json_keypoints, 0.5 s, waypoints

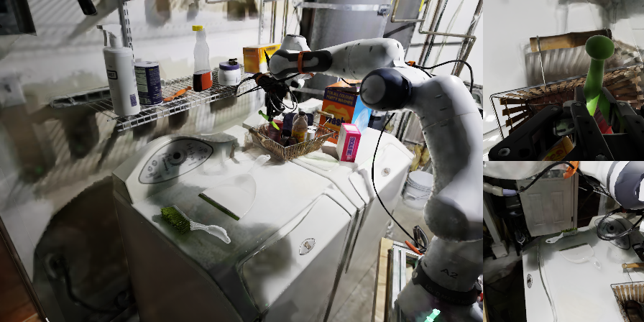R 651 -482 206, 22 -3 -97, 76 -63 19, 17. Camera 255 665 673, 36 -79 -50, -90 -43 4
{"arm": {"points": [624.1, -478.1, 322.9, 636.9, -470.1, 202.4, 665.2, -493.5, 209.6]}}

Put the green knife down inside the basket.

{"arm": {"points": [637.5, -478.7, 334.0, 654.9, -476.7, 214.8, 670.0, -489.2, 218.5]}}
